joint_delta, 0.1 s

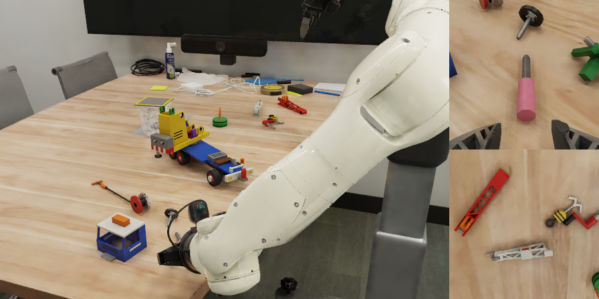R joints 95 -39 -117 -92 -78 -54 -24, 355 -542 313, 24 -9 -97, 2 100 -8, 89. L joints 73 -11 -26 -67 -64 -29 -46, 366 406 29, 55 -64 -54, -76 -65 -1, 31. Camera 47 1043 529, 33 -86 -38, -93 -36 -1

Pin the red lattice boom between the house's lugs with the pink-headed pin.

R500500500500500500500501 L483485499485529536527499
